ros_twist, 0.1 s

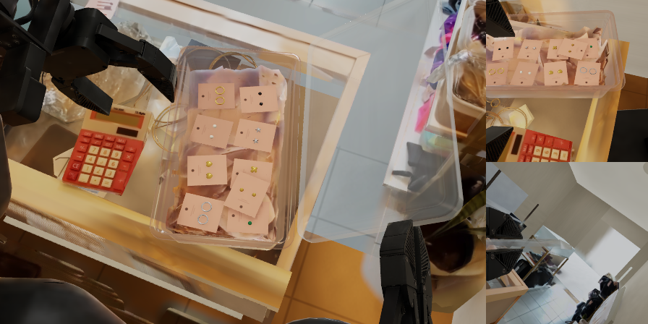R 178 -358 228, 100 -6 -1, -5 -67 -74, 12. L 374 -52 157, -4 -46 -89, 7 88 -46, 103. Camera 18 -186 731, 43 0 -90, 3 -100 1

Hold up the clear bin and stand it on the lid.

right_twist: {linear: {x: 0.002, y: -0.003, z: -0.061}, angular: {x: -0.69, y: 0.07, z: 0.01}}
right_gripper: {position: 0.000}
left_twist: {linear: {x: 0.000, y: 0.000, z: 0.000}, angular: {x: 0.00, y: 0.00, z: 0.00}}
left_gripper: {position: 0.103}
